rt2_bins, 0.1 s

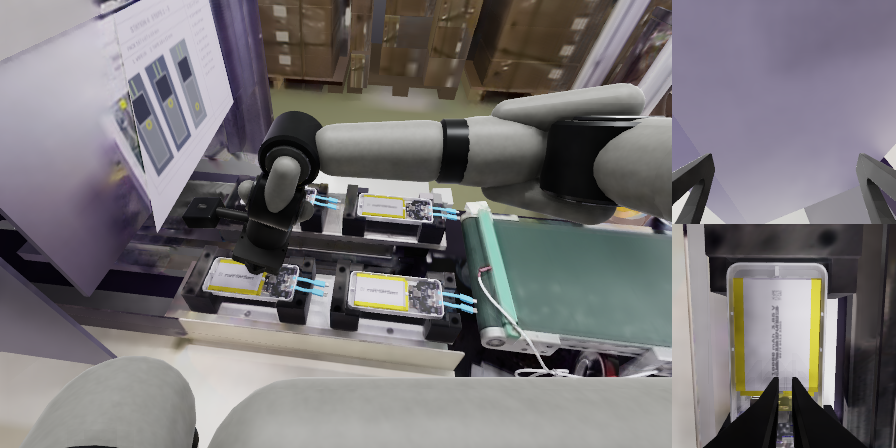R 376 181 246, 4 33 -94, 99 -13 0, 8. L 162 463 503, 91 25 -32, -34 3 -94, 89. Base. Camera 62 59 676, 69 -1 -72, 0 -100 1

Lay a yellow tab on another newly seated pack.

0 128 128 125 128 129 128 249 128 128 128 128 128 128 3 128 128 128
